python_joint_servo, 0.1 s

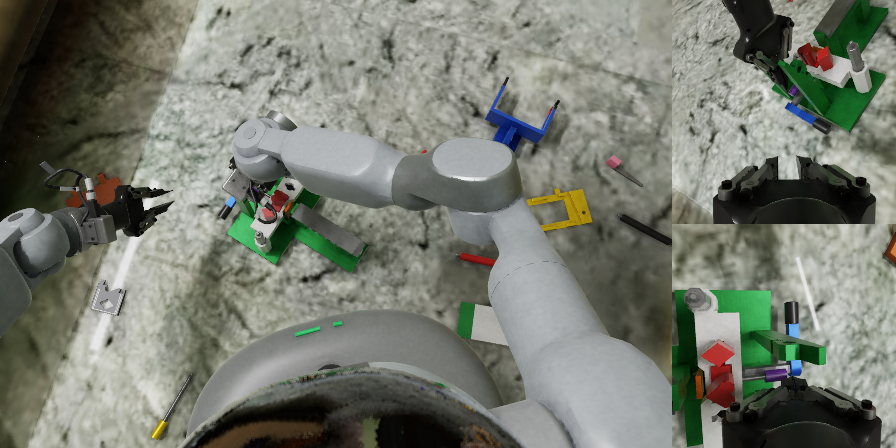R joints -3 88 -66 50 -21 -10 -48, 522 93 96, 18 19 -96, 68 69 27, 0. L joints 9 -31 65 -76 -10 -13 18, 495 240 167, 37 -53 -76, -88 5 -47, 19. Camera 115 -5 1261, 24 -5 -97, -20 -98 0
right.servo_j([-0.061, 1.532, -1.150, 0.865, -0.374, -0.169, -0.832])
right.gripper.move(0.000)
left.servo_j([0.155, -0.535, 1.134, -1.333, -0.173, -0.223, 0.318])
left.gripper.move(0.019)

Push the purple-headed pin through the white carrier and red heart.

right.servo_j([-0.063, 1.552, -1.154, 0.829, -0.378, -0.151, -0.829])
left.servo_j([0.154, -0.536, 1.134, -1.332, -0.172, -0.224, 0.321])
left.gripper.move(0.018)
